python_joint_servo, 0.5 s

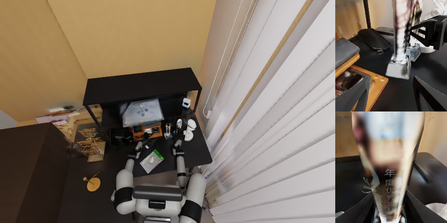R joints 13 -3 -9 -103 -8 11 4, 594 -115 97, 99 3 -15, 3 -100 0, 35. L joints 18 20 0 -115 7 8 -45, 508 92 103, 66 -74 -14, -75 -66 -1, 55. Camera -92 -29 1199, 63 2 -78, 5 -100 2
right.servo_j([0.232, -0.049, -0.159, -1.803, -0.132, 0.198, 0.068])
right.gripper.move(0.035)
left.servo_j([0.306, 0.346, 0.006, -2.010, 0.127, 0.132, -0.794])
left.gripper.move(0.055)

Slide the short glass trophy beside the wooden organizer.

right.servo_j([0.209, -0.125, -0.123, -1.745, -0.190, 0.174, 0.013])
right.gripper.move(0.000)
left.gripper.move(0.056)
